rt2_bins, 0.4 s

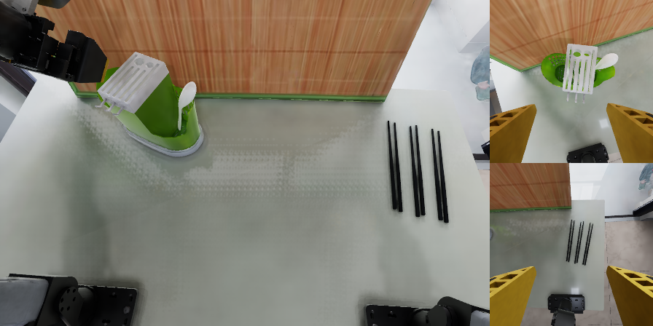R 276 -351 312, 45 2 -89, 0 -100 -3, 93. L 346 286 278, 42 -12 -90, -28 -96 0, 93. Camera 61 -4 543, 43 5 -90, 6 -100 -3

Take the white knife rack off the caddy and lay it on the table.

0 128 128 128 128 128 128 0 140 118 114 129 130 117 0
